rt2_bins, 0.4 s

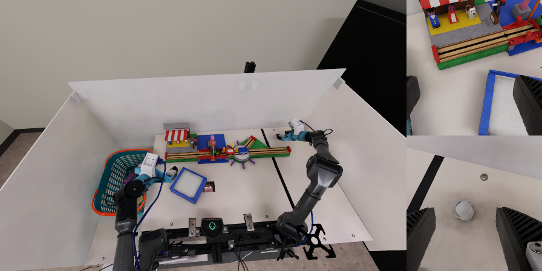R 532 -481 67, 68 21 -70, 30 -95 1, 58. L 276 247 211, 71 -28 -65, -35 -94 1, 90. Camera -68 77 866, 62 -3 -79, -7 -100 -1

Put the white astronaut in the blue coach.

0 143 135 111 127 129 157 131 128 128 128 128 128 128 9
